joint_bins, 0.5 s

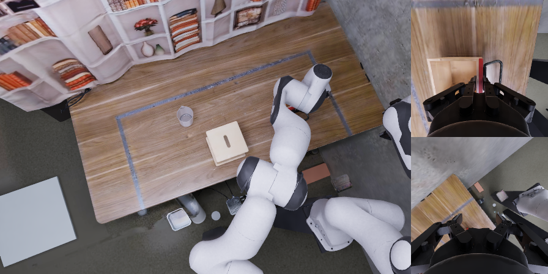R joints -26 -35 -15 -149 -9 114 48, 265 -495 309, -1 1 -100, -79 61 1, 85. L joints -46 52 -4 -69 2 120 -2, 500 -314 87, -3 0 -100, -100 4 3, 14. Camera 188 254 1396, 23 -9 -97, -34 -94 0

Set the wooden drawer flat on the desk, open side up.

128 128 128 128 128 128 128 255 126 128 131 129 125 128 129 0
